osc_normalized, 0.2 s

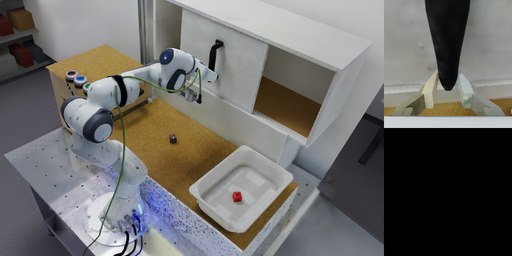R 529 -12 378, 84 -5 -54, -6 -100 0, 31. Camera -550 -820 1177, 58 49 -65, 68 -73 6

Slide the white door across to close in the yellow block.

[-0.004, 0.339, 0.008, 0.000, 0.000, 0.000, 1.00]
